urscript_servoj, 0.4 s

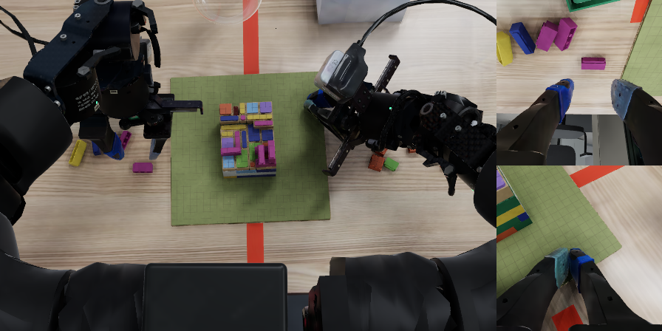R joints 29 27 -68 41 25 27 16, 317 -77 13, 41 67 -62, 85 -53 0, 0. L joints -43 -20 61 51 -59 24 85, 250 136 38, -33 1 -94, -2 -100 0, 33. Camera -15 -2 849, 29 1 -96, -3 -100 -1
servoj([0.5123, 0.4784, -1.1832, 0.7117, 0.4306, 0.4716, 0.2870]) # right
rq_move(255) # right
servoj([-0.7570, -0.3489, 1.0644, 0.8858, -1.0310, 0.4221, 1.4869]) # left
rq_move(165) # left

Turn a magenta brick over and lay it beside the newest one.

servoj([0.5116, 0.4797, -1.1814, 0.7166, 0.4307, 0.4683, 0.2922]) # right
servoj([-0.7485, -0.2814, 1.0652, 0.7441, -1.0316, 0.3630, 1.4129]) # left
rq_move(164) # left
